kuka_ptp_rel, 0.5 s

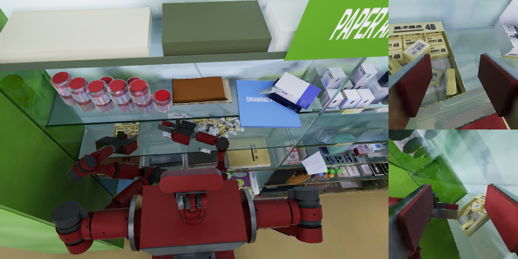R joints 118 -125 -84 -94 50 77 -28, 433 110 159, 35 93 9, 78 -24 -57, 48. L joints 27 127 -107 -142 -144 -144 -138, 421 278 86, 72 -33 -62, -28 -94 17, 45. Camera -160 4 1051, 53 -3 -85, -6 -100 0

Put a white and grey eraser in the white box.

R: PTP_REL {A1 2.87, A2 6.33, A3 3.90, A4 -2.65, A5 2.55, A6 10.13, A7 -5.76}
R: GRIP(47.3)
L: PTP_REL {A1 -0.37, A2 -0.05, A3 -0.39, A4 0.07, A5 -0.24, A6 -0.31, A7 0.09}
